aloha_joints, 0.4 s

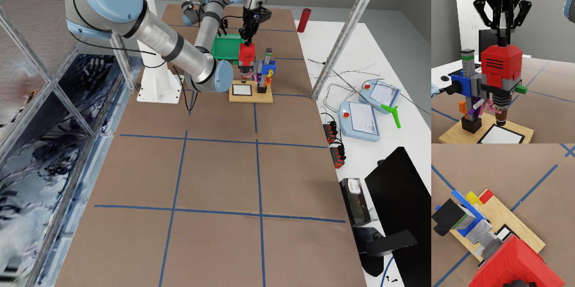R joints 42 -21 89 -124 114 101, 519 11 347, 4 -6 -100, -68 -73 1, 23. L joints -25 -87 -107 -186 -85 -21, 376 229 266, 46 -82 -34, -88 -48 -1, 37. Camera 410 -1103 1005, -3 57 -82, 100 6 1
[-0.438, -1.519, -1.872, -3.243, -1.489, -0.361, 0.43, 0.735, -0.358, 1.547, -2.158, 1.989, 1.764, 0.26]

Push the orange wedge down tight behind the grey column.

[-0.438, -1.519, -1.872, -3.243, -1.489, -0.361, 0.43, 0.734, -0.359, 1.549, -2.158, 1.987, 1.766, 0.46]
